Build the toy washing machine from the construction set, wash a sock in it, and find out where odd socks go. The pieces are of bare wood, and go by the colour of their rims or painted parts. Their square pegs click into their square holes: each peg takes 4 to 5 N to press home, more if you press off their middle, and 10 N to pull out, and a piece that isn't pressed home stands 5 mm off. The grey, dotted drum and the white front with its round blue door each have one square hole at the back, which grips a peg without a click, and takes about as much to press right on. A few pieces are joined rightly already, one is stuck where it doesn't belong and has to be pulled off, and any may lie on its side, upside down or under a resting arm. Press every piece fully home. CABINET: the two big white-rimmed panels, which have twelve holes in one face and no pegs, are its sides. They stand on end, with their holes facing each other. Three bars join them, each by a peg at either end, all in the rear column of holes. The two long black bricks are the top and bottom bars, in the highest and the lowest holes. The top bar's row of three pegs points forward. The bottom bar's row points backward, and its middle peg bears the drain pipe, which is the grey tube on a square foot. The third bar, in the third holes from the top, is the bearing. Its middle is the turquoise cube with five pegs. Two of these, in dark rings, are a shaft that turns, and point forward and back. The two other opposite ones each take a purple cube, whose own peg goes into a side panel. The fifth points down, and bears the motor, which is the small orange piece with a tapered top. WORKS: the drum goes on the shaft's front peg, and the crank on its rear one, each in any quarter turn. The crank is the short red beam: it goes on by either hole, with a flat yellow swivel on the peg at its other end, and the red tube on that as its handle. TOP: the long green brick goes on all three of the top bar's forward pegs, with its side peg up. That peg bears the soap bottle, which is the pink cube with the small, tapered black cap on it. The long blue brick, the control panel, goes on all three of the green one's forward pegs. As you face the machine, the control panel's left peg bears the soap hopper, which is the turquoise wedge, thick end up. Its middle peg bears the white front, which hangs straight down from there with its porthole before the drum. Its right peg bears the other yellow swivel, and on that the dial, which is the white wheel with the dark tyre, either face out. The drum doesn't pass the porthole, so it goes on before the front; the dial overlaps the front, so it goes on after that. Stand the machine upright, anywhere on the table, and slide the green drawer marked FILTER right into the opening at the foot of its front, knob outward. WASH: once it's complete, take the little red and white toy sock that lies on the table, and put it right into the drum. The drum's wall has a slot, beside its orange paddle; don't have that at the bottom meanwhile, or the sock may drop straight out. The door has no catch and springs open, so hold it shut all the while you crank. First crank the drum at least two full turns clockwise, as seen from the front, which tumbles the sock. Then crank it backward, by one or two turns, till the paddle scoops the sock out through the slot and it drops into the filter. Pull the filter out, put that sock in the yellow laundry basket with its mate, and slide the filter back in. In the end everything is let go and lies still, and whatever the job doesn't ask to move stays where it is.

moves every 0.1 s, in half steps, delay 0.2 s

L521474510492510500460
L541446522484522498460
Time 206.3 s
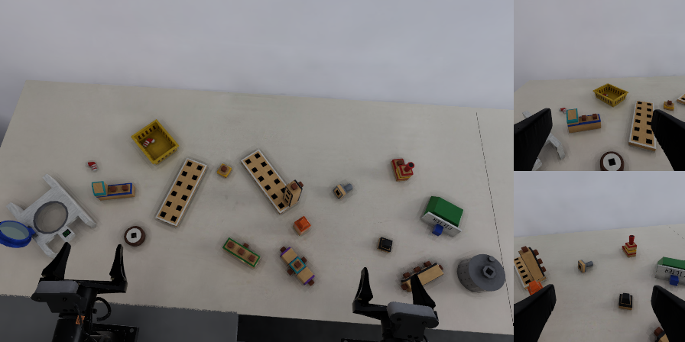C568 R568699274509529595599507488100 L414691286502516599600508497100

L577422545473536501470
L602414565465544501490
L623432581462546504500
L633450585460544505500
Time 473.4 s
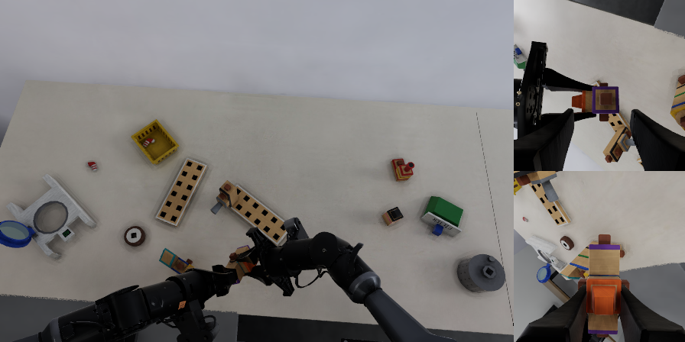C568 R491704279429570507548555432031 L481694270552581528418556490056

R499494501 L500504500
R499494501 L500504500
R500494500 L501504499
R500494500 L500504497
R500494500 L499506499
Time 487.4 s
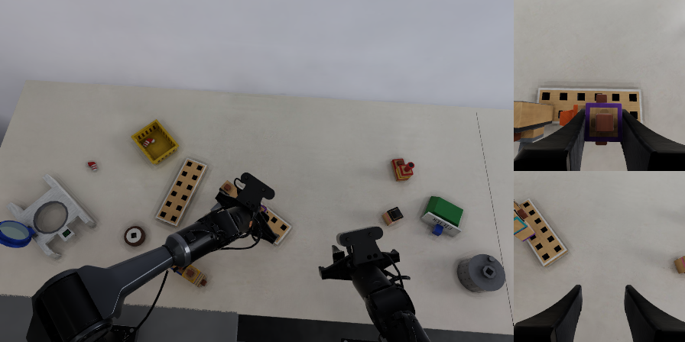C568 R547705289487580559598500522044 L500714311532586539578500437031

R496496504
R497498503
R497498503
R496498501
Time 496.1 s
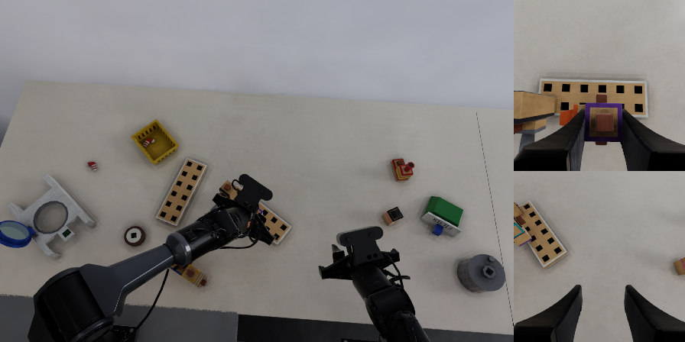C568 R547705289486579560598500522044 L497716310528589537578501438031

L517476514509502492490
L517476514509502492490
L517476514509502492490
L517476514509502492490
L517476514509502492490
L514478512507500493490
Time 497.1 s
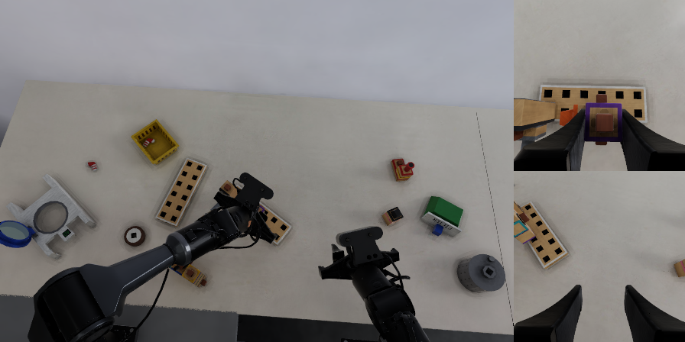C568 R547705290486579560597500523044 L499715312530587539578501437031

L504488504
L504488504
L506488503
L506488503
L506488503
L504488504
L504488504
L504488504
L503488503
L504488501
L504488501
L503490503
L503490503
L507484502
L511480497
L509486497
L504496496
L500500494
L500500494
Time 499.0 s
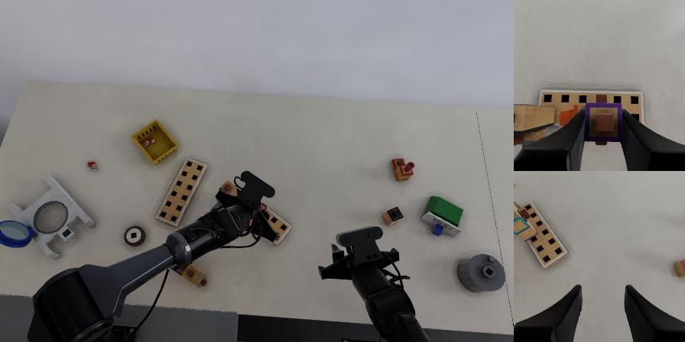C568 R547705290486579560597500523044 L500714312532586540578501437031

L500500494
L500500494
L500500494
L500500494
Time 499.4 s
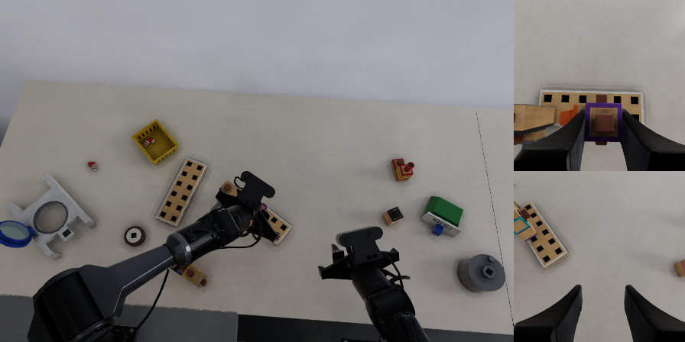C568 R547705290486579560597500523044 L500714312531586540578501438031

hold
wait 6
L496506499498502507490
L494512497498502513490
L500514500498502516490
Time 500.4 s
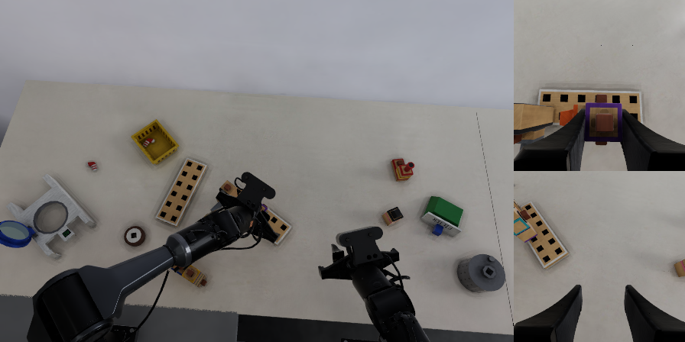C568 R547705290486579560597500523044 L500714312531586540578501437031

L506516503498502516490
L508518503498500513490
L506518503498500510490
L506518503498500507490
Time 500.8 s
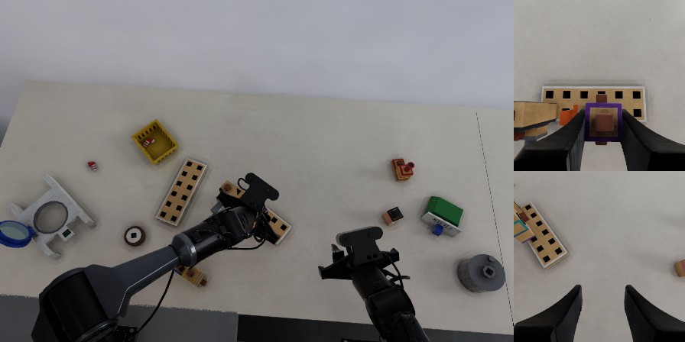C568 R547705290486579560597500523044 L500714311526588540577506436031

L503518503
L503518503
L503516503
L501514507
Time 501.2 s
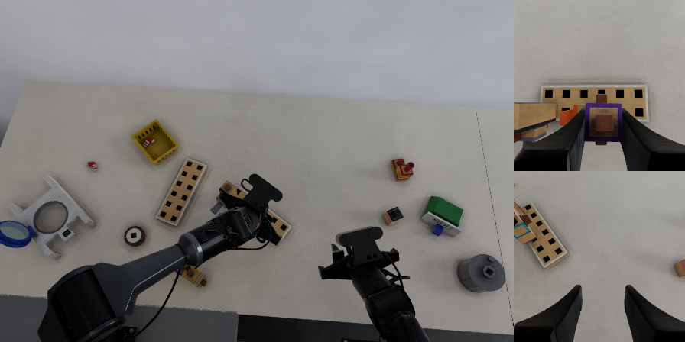C568 R547705290486579560597500523044 L500716311523589539577508436031

L503512511499498499490
L504510510
L508510509
L511508503500500500490
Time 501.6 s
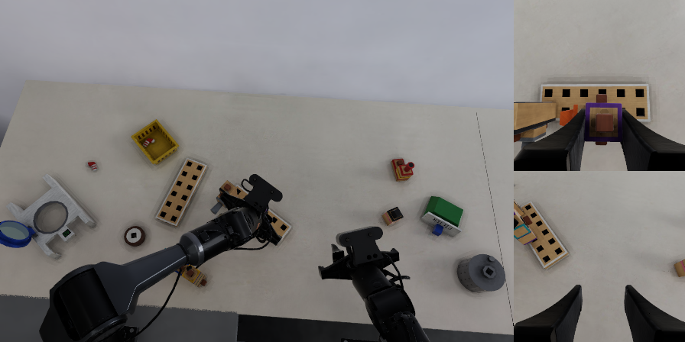C568 R547705290486579560597500523044 L500717311522589539577508436031

L513506499
L511506500
L513506499
L511506500
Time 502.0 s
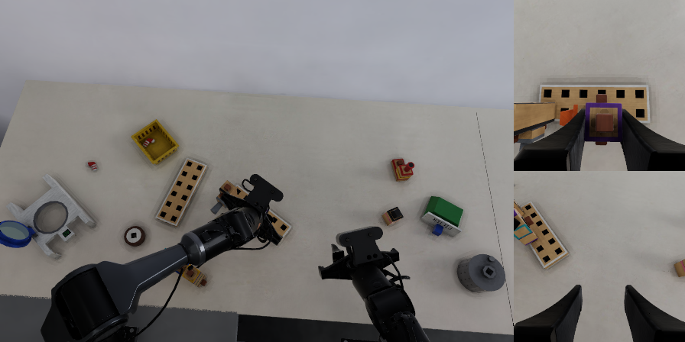C568 R547705290486579560597500523044 L501717311522589539577508437031

L510508502
L506508509
L503510517
L501508518
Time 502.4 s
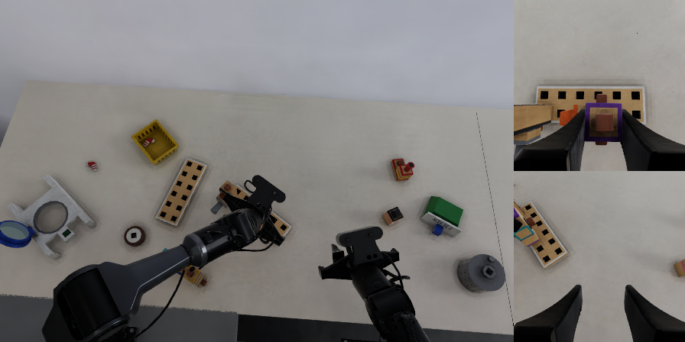C568 R547705290486579560597500523044 L502717311523589539577508437031

L501508516
L498508510499498499490
L499510504499498496490
L494510500499498493490
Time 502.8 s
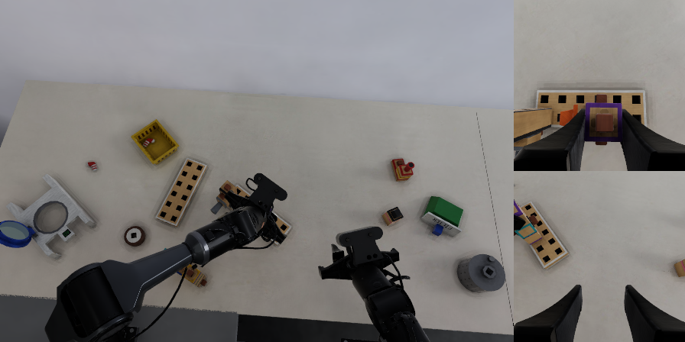C568 R547705290486579560597500523044 L503717312523589540577508437031

L492510497499500490490
L487508498499500487490
L484508501499500487490
L487510501499500490490
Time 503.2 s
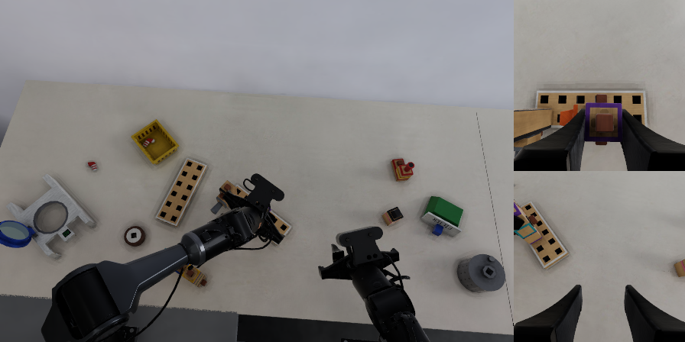C568 R547705290486579560597500523044 L502717312526588540577506436031

L491508503
L496508501
L497508503
L497508503
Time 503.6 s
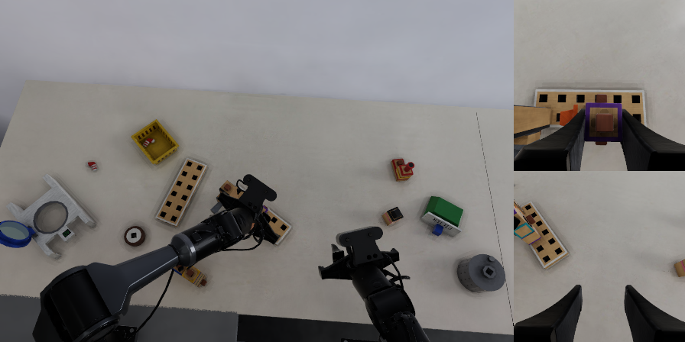C568 R547705290486579560597500523044 L501717312531586540577502437031

L497508503
L497508503
L497508503
L497508503
L497508500
L497508500
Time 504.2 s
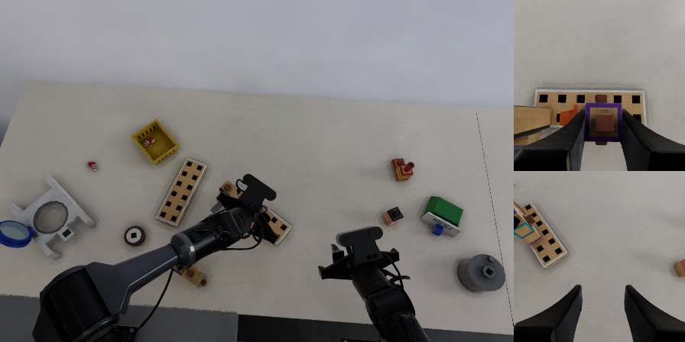C568 R547705290486579560597500523044 L500717312531586540577501437031

L497508500
L499508499
L499508499
L499508499
L497508500
L499508499
L499508499
L497508500
L499508499
L499508499
L499508499
L499506499
L499506499
L499506499
L499506499
L494492497
L490478498499498499490
L490468498
L493458498
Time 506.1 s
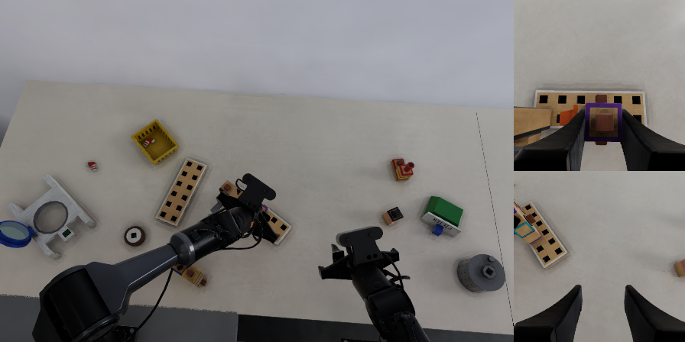C568 R547705290486579560597500523044 L500717312532586540577501437031

L499460501
L504466504
L506476506
L506486506
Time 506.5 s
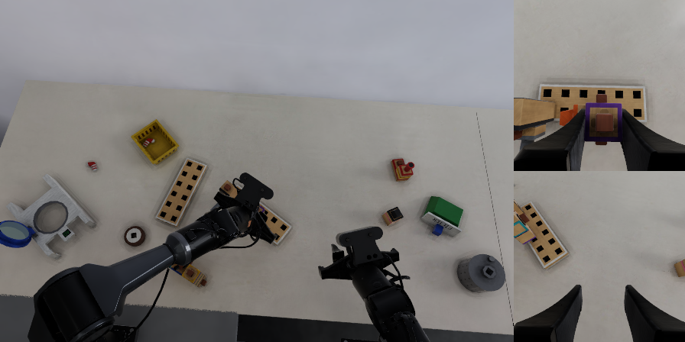C568 R547705290486579560597500523044 L499715311530587538578501437031

L506488506503502497490
L506488506
L506488506
L506488506
L506488506
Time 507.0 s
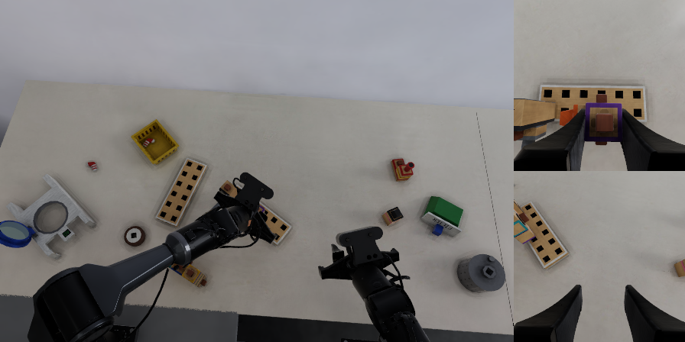C568 R547705290486579560597500523044 L499715311530587538577501437031

L506488506
L507488504
L507488504
L507488504
L507488504
L507488504
L506488503
L506490503
L503492503
L503492503
L503492503
L503492503
L503492503
L501492501
L501494501
L501494501
L501494501
L501494501
L500496500
L500496500
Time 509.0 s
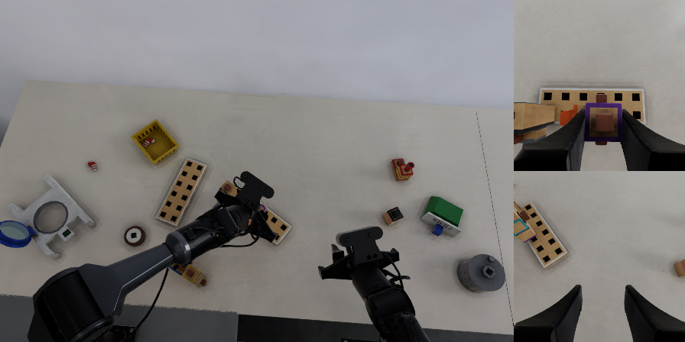C568 R547705290486579560597500523044 L499714312531587539577501437031

hold
L504504496501500510490
L510512493501500518490
L507516493500500520490
L502524490497498517490
L494526491496498513490
L494524494497498508490
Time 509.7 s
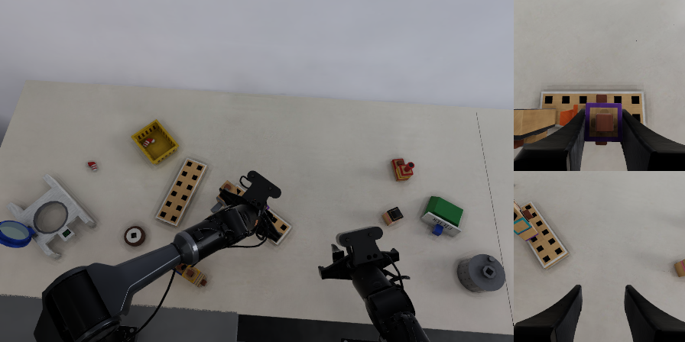C568 R547705290486579560597500523044 L501714312527588540577506436031

L494522494498500507490
L494522494
L496518499
L494518503497498503490
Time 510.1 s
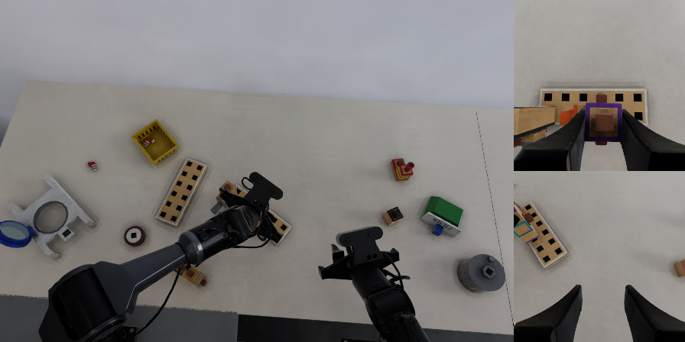C568 R547705290486579560597500523044 L501716312525588540577507436031

L497516503
L500514500
L503512494
L504510490500500503490
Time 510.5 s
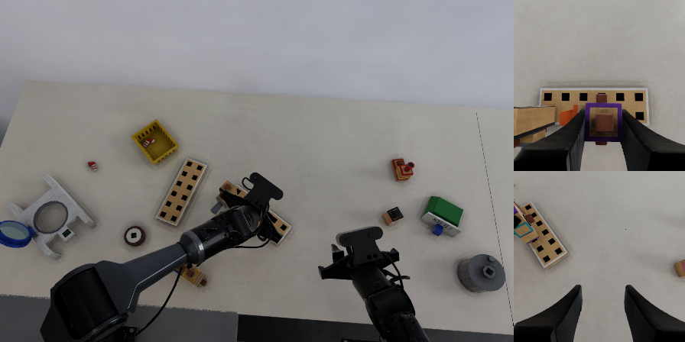C568 R547705289486579560597500523044 L501717312524589539577508436031

L507510490
L509510492
L507510493
L503510494
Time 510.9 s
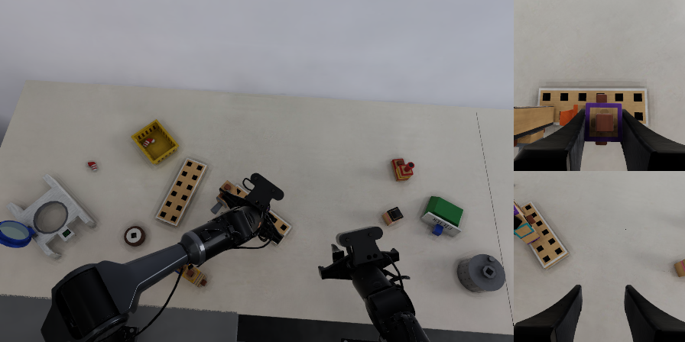C568 R547705289486579560597500523044 L502717312524589540577507437031

L499512501
L496512510499498504490
L497512511
L497512508
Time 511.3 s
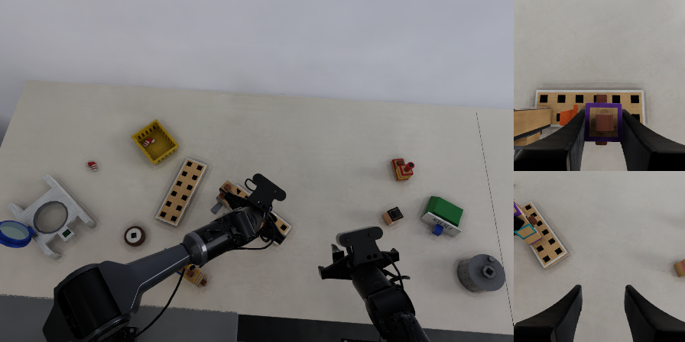C568 R547705290486579560597500523044 L503717312525588540577507437031

L493512501497498503490
L490512496497498500490
L487512493497498497490
L486512488499500493490
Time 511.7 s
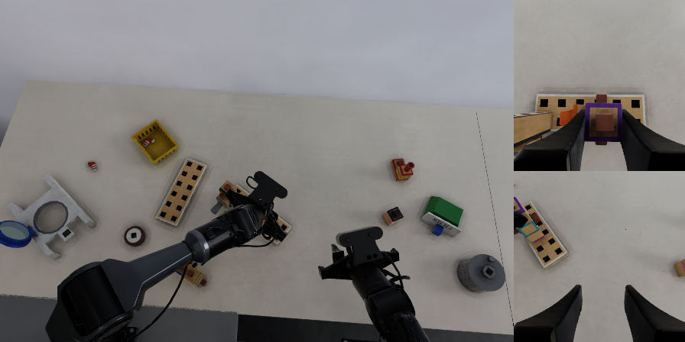C568 R547705290486579560597500523044 L504717313525588540577507437031

L483510491500500492490
L480510494500500492490
L482510495499500493490
L485508496
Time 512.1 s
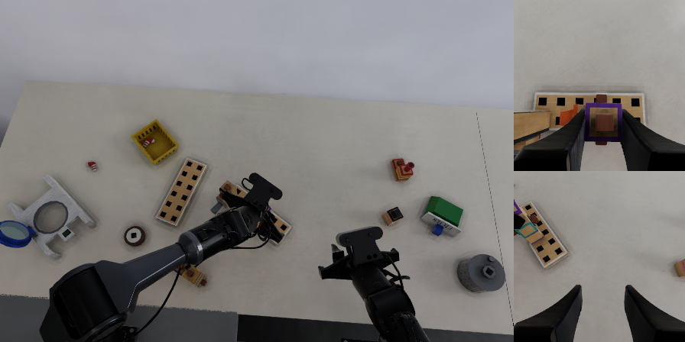C568 R547705290486579560597500523044 L502717313529587541577504437031

L489508494
L492510494
L492510494
L492510494
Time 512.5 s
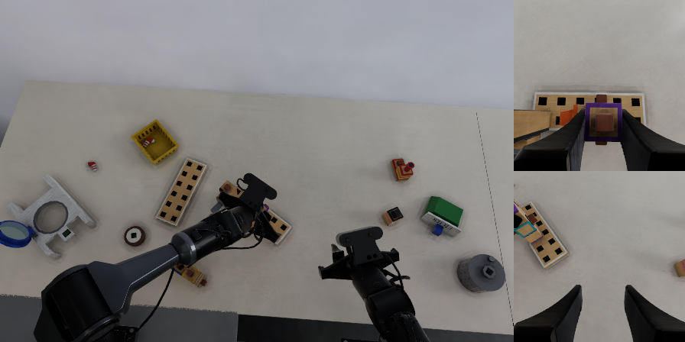C568 R547705290486579560597500523044 L501717313532586541577501437031

L492508494
L492510494
L492510494
L492510494
L492510494
L492510494
L493508496
L493508496
L494508497
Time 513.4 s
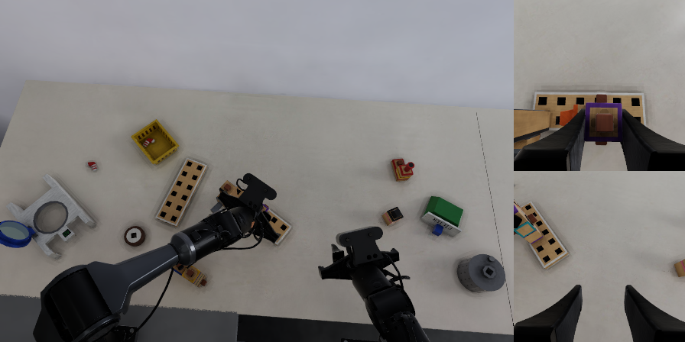C568 R547705290486579560597500523044 L501717313532585541577501437031

L494508497
L494508497
L494508497
L494508497
L494508497
L494508497
L494506497
L494506497
L494506497
L494506497
L494506497
L492492497
L489478497
L490466498
L497456500
L507458504503500494490
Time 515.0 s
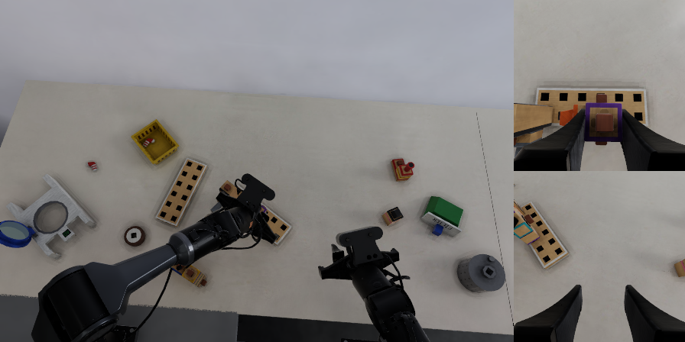C568 R547705290486579560597500523044 L499717312530587539577502437031

L514462509506500492490
L515474510506500492490
L514484512506500492490
L514488512506500492490
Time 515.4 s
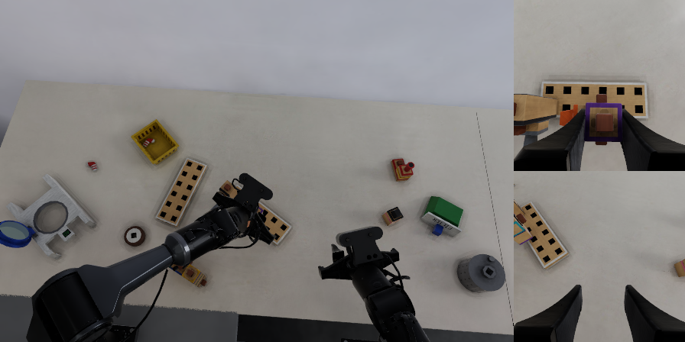C568 R547705290486579560597500523044 L497715311529588538578502437031

L515486510506500492490
L515484510504500493490
L515484510506500494490
L515484510506500494490
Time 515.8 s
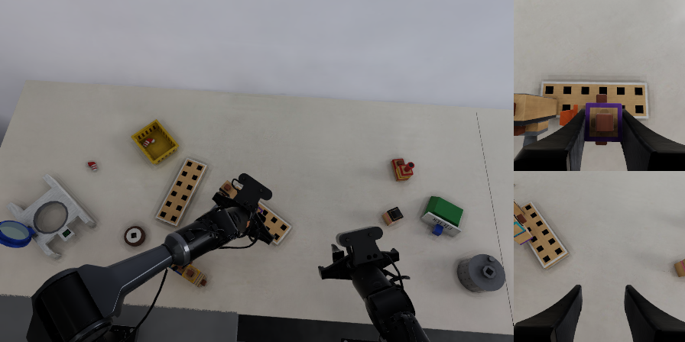C568 R547705290486579560597500523044 L497716311529588538578502437031

L515484510504500493490
L515484510504500493490
L517484509504500493490
L515484510504500493490
L515484510506500494490
L515484510506500494490
L517484509504500493490
L515484510504500493490
L515484510504500493490
L517484509504500493490
L515484510504500493490
L515484510506500494490
L515484510506500494490
L517484509504500493490
L515484510504500493490
L515484510504500493490
L517484509504500493490
L517484509504500493490
L517484509504500493490
L515484510506500494490
L517484509506500494490
L515480510504500493490
L514474514504500493490
L514480514504500493490
L514486512504500493490
L514488512504500493490
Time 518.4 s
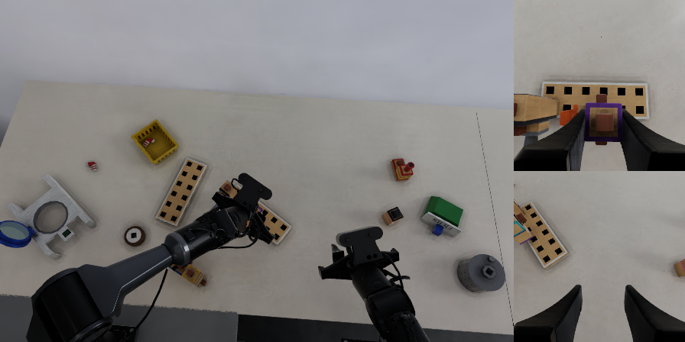C568 R547705289486579560597500523044 L497715311529588538578502437031

L515486510504500493490
L515486510506500494490
L515486510506500494490
L517486509504500493490
L515486510504500493490
L515486510504500493490
L517486509504500493490
L517486509504500493490
L517486509504500493490
L517486509504500493490
L517486509506500494490
L517486509506500494490
L517486509504500493490
L515486510504500493490
L515486510504502493490
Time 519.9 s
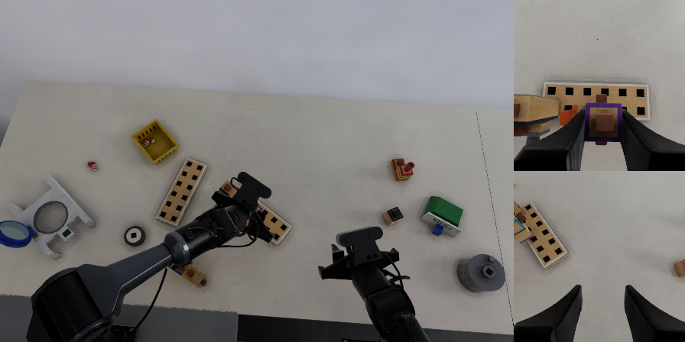C568 R547705289486579560597500523044 L497715312529588538578502438031

L517486509504502493490
L517486509504502493490
L517486509506500494490
L515486510506500494490
L517486509504500493490
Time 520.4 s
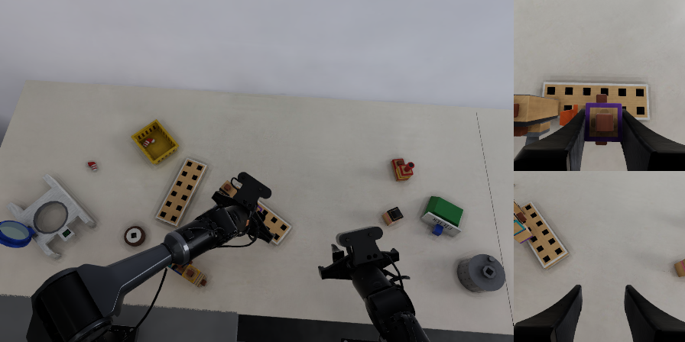C568 R547705289486579560597500523044 L497715312529588538578501438031

L515486510504500493490
L515486510504500493490
L517486509504500493490
L517486509504500493490
L517482509504500493490
L517478509504500493490
L517482509504500493490
L515488507504500493490
L515488507504500493490
L517488509504500493490
L517486509504500493490
L517486509504500493490
L517486509504500493490
L517486509504500493490
L517486509504500493490
L515486507504500493490
L513490507503500494490
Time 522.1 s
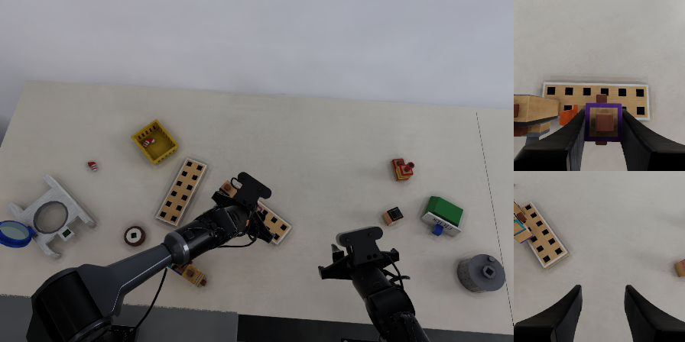C568 R547705289486579560597500523044 L497715312529588538578501438031

L507494504
L506494503
L504496501
L503496503
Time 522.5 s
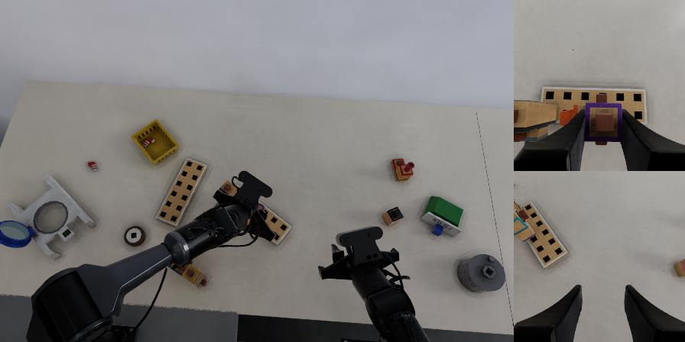C568 R547705289486579560597500523044 L499714312531586540578500438031

L503496503
L503496503
L504496501
L504496501
L504496501
L503496503
L503496503
L504496501
L504496501
L504496501
L503498503
L501498501
L506502497501502507490
L509506492501504513490
L507510493498504516490
L506512494497502517490
L503512497498500516490
L500512497500500511490
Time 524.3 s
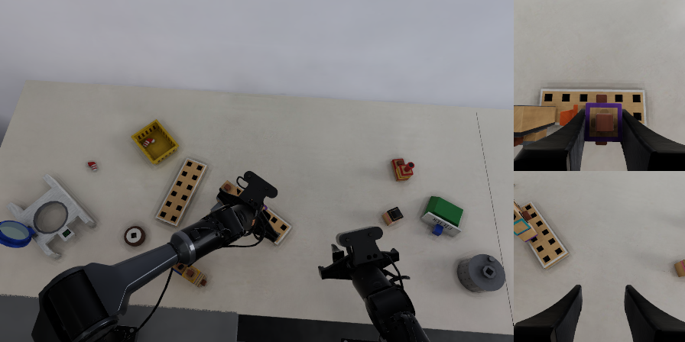C568 R547705289486579560597500523044 L500715312528588539577504437031

L499512496500500508490
L497512497500500506490
L497510497
L497510497
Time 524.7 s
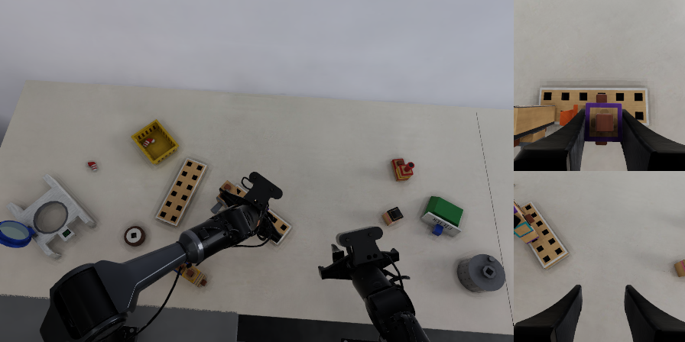C568 R547705289486579560597500523044 L501717312524589539577507437031

L499508501
L497506506
L500504506
L503506503
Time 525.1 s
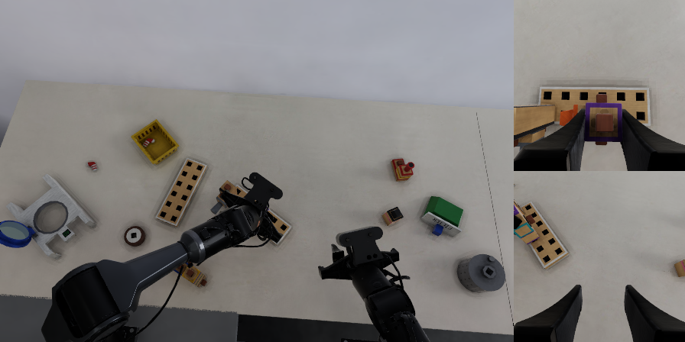C568 R547705289486579560597500523044 L501717312523589539577507437031

L504506496
L503506492
L503506492
L506506492
